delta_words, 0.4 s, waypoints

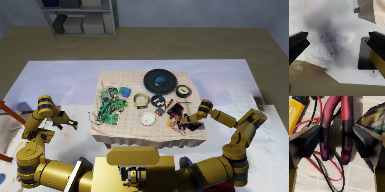R 327 1223 589, -11 95 31, 98 6 17, 49. L -510 1111 478, 0 100 0, 100 0 2, 91. Camera 1248, 2 82 57, 100 -2 0

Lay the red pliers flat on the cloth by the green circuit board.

R tipright 1 close 44 L right 0
